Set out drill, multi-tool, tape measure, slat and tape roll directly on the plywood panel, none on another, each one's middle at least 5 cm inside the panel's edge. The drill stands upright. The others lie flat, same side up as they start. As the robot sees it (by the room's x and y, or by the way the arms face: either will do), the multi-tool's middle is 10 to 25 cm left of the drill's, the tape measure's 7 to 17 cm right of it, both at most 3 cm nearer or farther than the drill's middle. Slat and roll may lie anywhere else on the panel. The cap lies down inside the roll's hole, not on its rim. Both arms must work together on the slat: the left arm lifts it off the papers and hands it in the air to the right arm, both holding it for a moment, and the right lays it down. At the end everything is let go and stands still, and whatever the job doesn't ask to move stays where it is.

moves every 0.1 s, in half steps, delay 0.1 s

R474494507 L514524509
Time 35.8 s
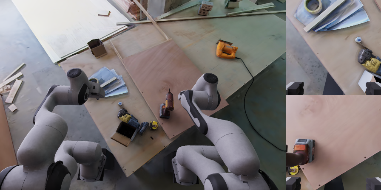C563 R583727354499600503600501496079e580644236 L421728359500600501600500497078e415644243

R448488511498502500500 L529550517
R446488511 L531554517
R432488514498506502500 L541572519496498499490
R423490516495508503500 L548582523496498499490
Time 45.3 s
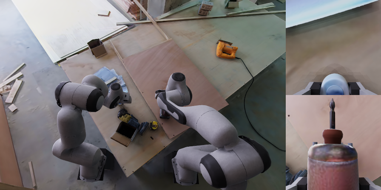C563 R550740360501600497600499492053e577638257 L458801384500600501600500496032e432657327

R559392548510492502490 L559410578
R577402562512490501490 L562426583
R588422568513490499490 L561444579495496497490
R572440555511492494490 L545472555493496496490
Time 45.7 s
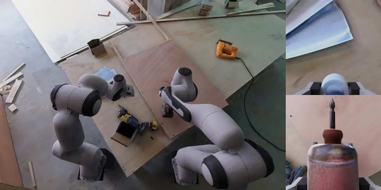C563 R556733363498600495600502497053e579638255 L465787394499600503600502495032e431652322

R574450557510492494490 L545480555493496496490
R575458561508492493490 L550482560493496496490
R583460569508490493490 L560478570493498496490
R568460566506492493490 L555488559493498496490
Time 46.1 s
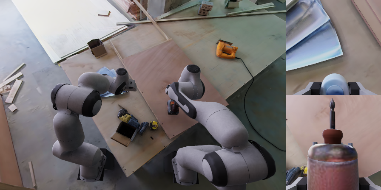C563 R566731366498600497600503501053e580638256 L469780402498600503600502495032e432653322

R573466571506492493490 L560492562493498496490
R576468576508490493490 L563494567491498496490
R585472580508490493490 L569492576491496494490
R571470571508492493490 L560498562491496494490
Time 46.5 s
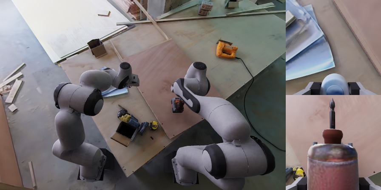C563 R575731371497600496600503506053e580638261 L475775410498600503600503495032e433654324

R567472570510494494490 L563504567493498494490
R561472567510494492490 L566508572491498494490
R561474567510492492490 L572506581491498496490
R551470558510494492490 L563510567491498496490
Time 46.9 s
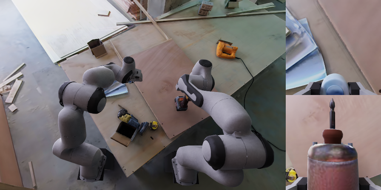C563 R583733376497600495599504509053e581637266 L481771419498600503600502495032e435658328

R540466552510496492490 L567520570493498494490
R527464545510498492490 L568528574493498494490
R520462539510498492490 L572534583493498494490
R519460537510500492490 L559532568493498496490
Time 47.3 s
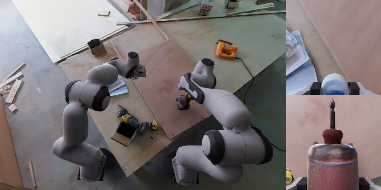C563 R587734378497600495599504511053e582637270 L488771428498600503600502496032e439665334

R519460535510500492490 L560540570493498496490
R516464532510500494490 L562548573493498496490
R511474523507500495490 L565550580493498496490
R506488511 L555546567493498496490
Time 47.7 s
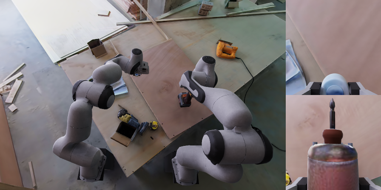C563 R589729382499600499599501512053e581637270 L495773439498600502600502496032e443676340

L547556557495498497490
R497508495 L539562545495498497490
R497508495 L533562536495500497490
R497506495 L529556529495500497490
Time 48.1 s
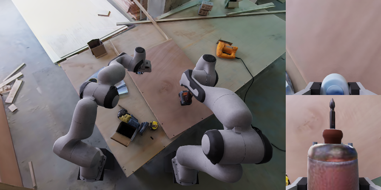C563 R589729383500600499599500512053e581637270 L499779445499600502600501496032e446687345

R499504496 L524550522
R501502496 L517544514
R501500496 L514540509
R501500496 L511536506
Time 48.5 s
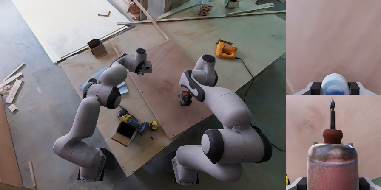C563 R589729383500600499599500512053e581637271 L501784447499600502600501497032e448692347

L511532505
L511534505
L511534505
R498496498 L511532505
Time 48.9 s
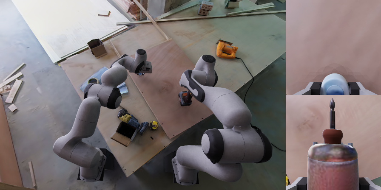C563 R589730383500600499599500512053e581637271 L501787447499600501600501497032e448695348

R498496498 L511528505
R498496498 L511524505
R498496498 L511520505
R499496496 L511518505
